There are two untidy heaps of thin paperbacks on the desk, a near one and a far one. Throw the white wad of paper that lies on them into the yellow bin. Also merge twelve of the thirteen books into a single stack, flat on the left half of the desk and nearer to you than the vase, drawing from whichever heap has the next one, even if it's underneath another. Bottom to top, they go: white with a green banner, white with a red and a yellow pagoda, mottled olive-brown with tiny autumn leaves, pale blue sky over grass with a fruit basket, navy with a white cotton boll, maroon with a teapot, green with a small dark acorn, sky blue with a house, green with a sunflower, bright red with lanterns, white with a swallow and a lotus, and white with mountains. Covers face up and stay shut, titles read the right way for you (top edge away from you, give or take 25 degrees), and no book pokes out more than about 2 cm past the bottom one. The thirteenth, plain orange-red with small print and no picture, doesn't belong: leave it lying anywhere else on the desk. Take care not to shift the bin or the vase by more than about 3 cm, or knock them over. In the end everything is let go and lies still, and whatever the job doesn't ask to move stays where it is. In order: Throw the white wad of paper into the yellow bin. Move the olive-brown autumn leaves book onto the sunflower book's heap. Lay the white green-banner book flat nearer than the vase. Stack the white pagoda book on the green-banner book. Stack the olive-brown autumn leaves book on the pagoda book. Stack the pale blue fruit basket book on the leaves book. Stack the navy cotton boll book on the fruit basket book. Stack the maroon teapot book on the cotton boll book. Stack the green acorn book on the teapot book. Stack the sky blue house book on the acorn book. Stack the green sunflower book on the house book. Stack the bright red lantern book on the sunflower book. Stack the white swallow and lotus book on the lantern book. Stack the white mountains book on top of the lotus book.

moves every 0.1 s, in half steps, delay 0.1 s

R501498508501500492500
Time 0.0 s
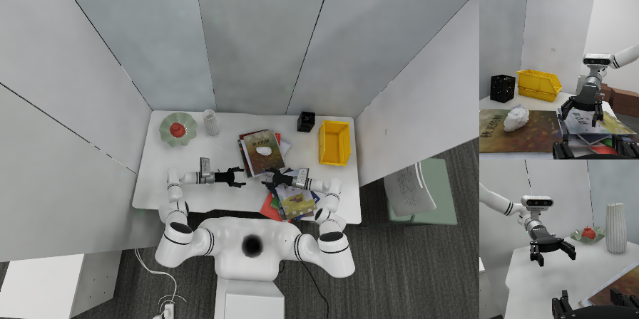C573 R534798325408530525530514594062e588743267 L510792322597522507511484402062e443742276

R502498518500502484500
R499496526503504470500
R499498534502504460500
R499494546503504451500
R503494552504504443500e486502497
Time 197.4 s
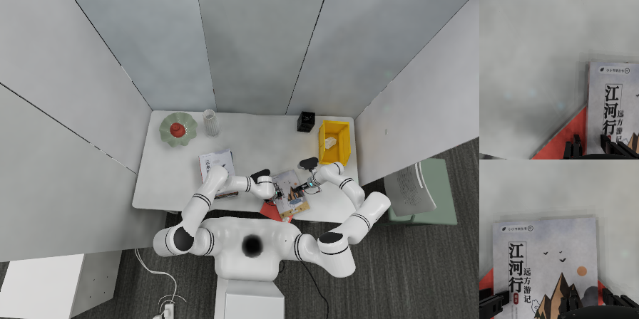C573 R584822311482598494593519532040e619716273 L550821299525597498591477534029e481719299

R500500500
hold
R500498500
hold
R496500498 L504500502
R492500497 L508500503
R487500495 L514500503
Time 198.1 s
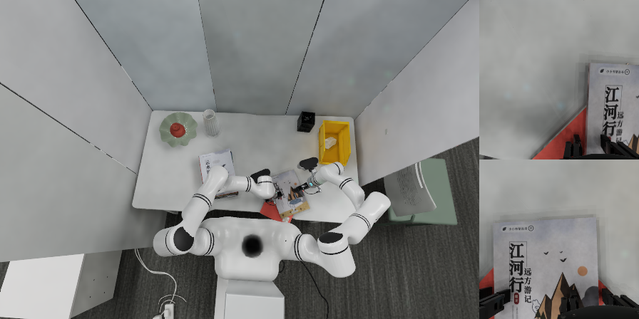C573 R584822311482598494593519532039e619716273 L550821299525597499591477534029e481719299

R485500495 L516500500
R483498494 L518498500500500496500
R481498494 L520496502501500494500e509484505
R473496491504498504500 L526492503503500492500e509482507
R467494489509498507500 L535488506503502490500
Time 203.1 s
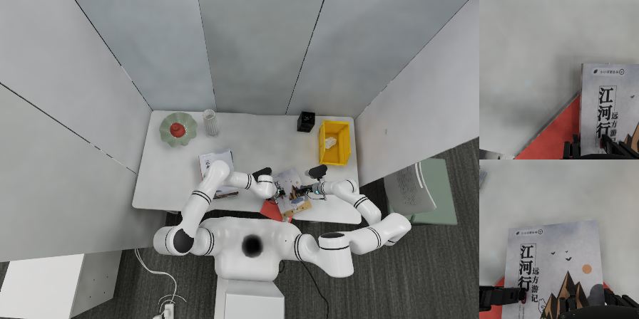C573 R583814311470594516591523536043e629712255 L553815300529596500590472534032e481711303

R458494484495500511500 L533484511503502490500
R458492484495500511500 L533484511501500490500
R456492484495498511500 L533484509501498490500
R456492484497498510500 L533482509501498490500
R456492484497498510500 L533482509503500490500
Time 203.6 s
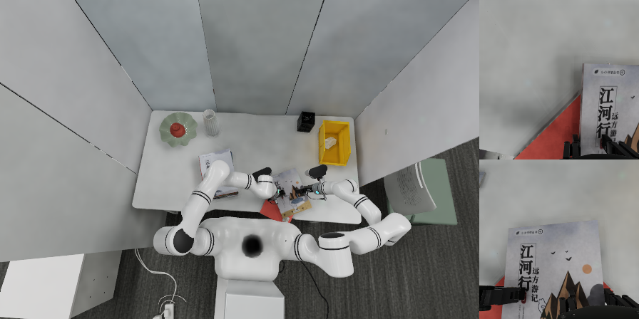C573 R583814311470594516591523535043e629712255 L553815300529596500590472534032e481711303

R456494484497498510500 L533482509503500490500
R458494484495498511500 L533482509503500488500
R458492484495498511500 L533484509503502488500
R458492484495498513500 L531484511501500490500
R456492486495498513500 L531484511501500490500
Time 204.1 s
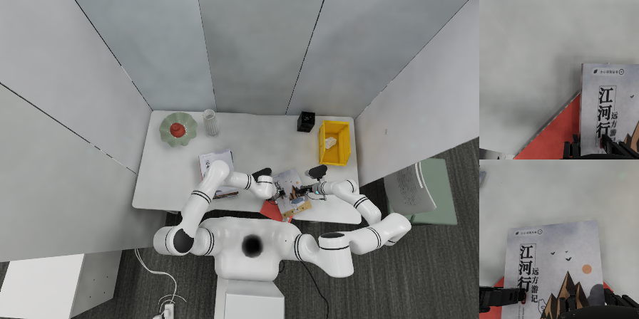C573 R583814310470594516591523536043e629712255 L553814300530596500590472533032e481711303

R458492486495500511500 L533484511503500490500
R458494484497500510500 L533482509503500490500
R458494484497498510500 L533482509503500490500
R456492484495498511500 L533484509501500490500
R456492484495498511500 L531484509503500490500
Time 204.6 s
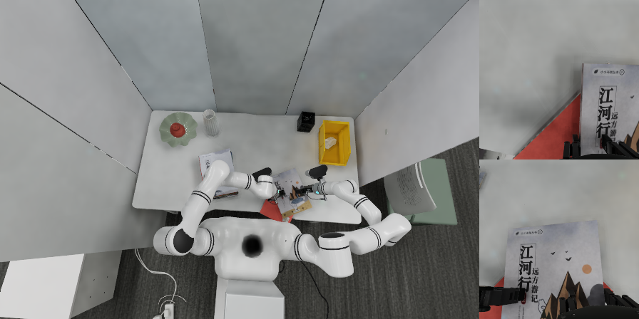C573 R583814311470594516591523535043e629712255 L553814300529596500590472533032e481711303

R456492484495498511500 L533484509503500490500
R458494484495498511500 L533484509503502490500
R458492484497498510500 L531484511501500490500
R456492484495498511500 L531482509501500490500
R458494484495498511500 L533482509501498490500
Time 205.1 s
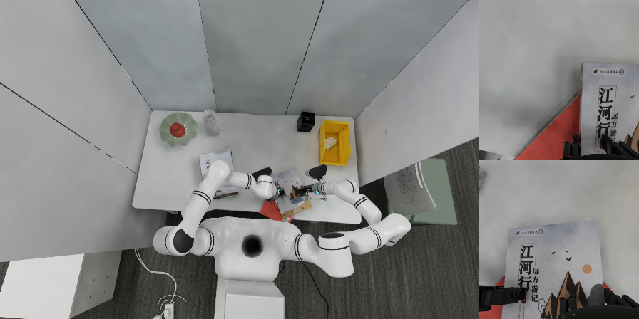C573 R583814311470594516591523535043e629712255 L553815300529596500590472533032e481711303

R458494484495498511500 L533482509501498490500
R458494484495498511500 L533482509503500490500
R456494484495500511500 L533484509503500490500
R456494484495500511500 L531484509503500490500
R456492484497498510500 L531484511503500490500
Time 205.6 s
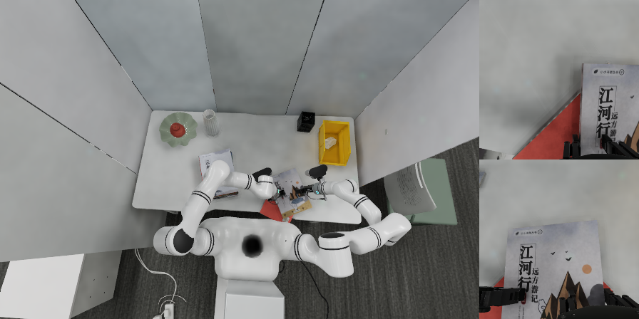C573 R583814310470594515591523535043e629712255 L554814300529596501590472534032e482711303

R456492486497496510500 L531484511503502490500
R456492486497498510500 L531484511501502490500
R456492484495498511500 L531484511501500490500
R456492484497498510500 L531484509501498490500
R456494484497498510500 L531484509501498490500
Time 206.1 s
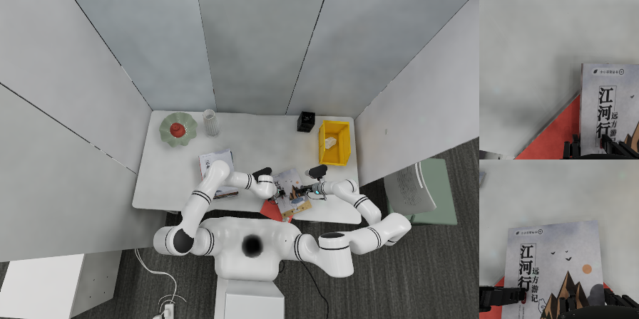C573 R583814311471594516591523535043e629712255 L553814300529596500590472533032e482711303

R456494484495498513500 L533482509503498490500
R458492484495498513500 L533482509503500488500
R456492484495500511500 L531484509503502490500
R456492486495500511500 L531484511501500490500
R456492484497496510500 L531484511501500490500
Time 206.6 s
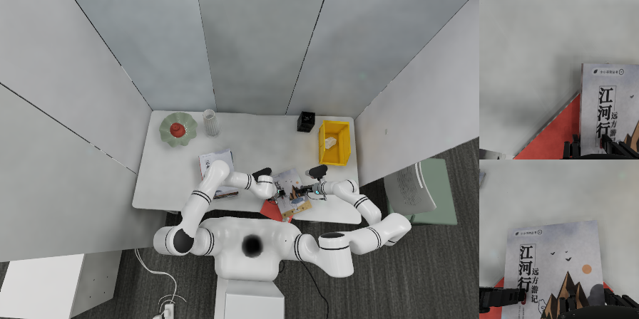C573 R583814311470594516591523535043e629712255 L553814300529596501590472533032e481711303

R456492484497496510500 L533484509501500490500
R456492484495498511500 L533484509503498490500
R458494484495498511500 L533484507503498490500
R458494484495498511500 L533482509503502490500
R456494484495500511500 L533484509503502490500
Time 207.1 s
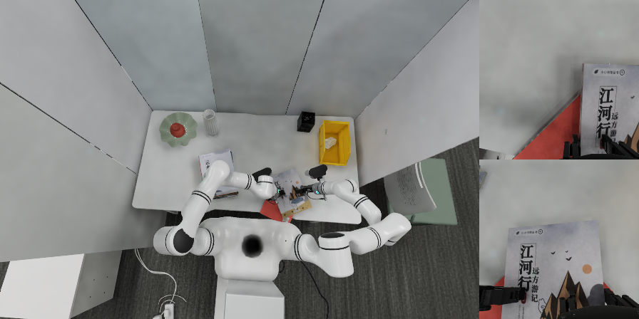C573 R583814311470594516591523536043e629712255 L553814300529596501590472534032e481711303

R456492484495500511500 L531484509501500490500
R456492484497498510500 L531484509501500490500
R456492484497496510500 L533484509501500490500
R458492486497496510500 L533482509501498488500
R458494484495498511500 L533482509501498488500
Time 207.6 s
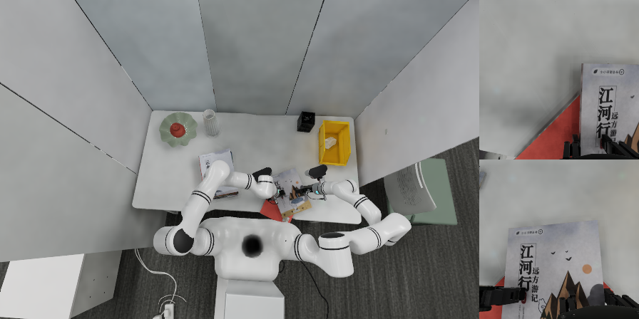C573 R583814311470594516591523535043e629712255 L553815300529596500590472533032e482711303

R458494484495500511500 L533482509503500490500
R458494484495500511500 L533484511503500490500
R458494484495498511500 L533484511503500490500
R458494484497498510500 L533484511503500490500
R458494484495498511500 L533484511503500490500
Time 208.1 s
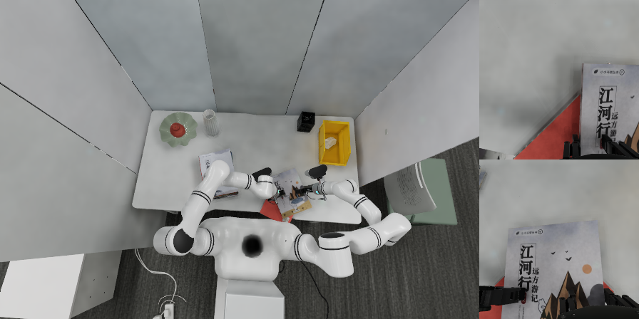C573 R583814311470594516591523535043e629712255 L553814300529596500590472534032e481710303

R456484486495498511500 L531474511503502490500
R452474487495498511500 L527464511503502490500
R447456489497500510500 L522448514501500490500
R443444490497500510500 L518436516501500490500
R437432494499496510500 L510424521503500488500
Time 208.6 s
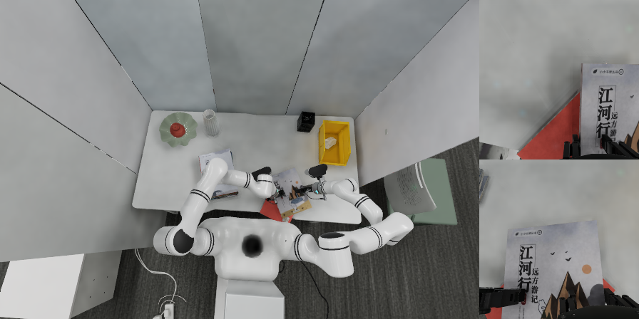C573 R582811310470594515591523534043e630710255 L552811299529596500590473533032e480708305

R431426495499496510500 L504416524503500488500
R422426500499498510500 L493416529503502490500
R412430501497498510500 L485420532503502490500
R392444507499500510500 L464436538505502487500
R374456511499500510500e464530564 L446448542503504488500
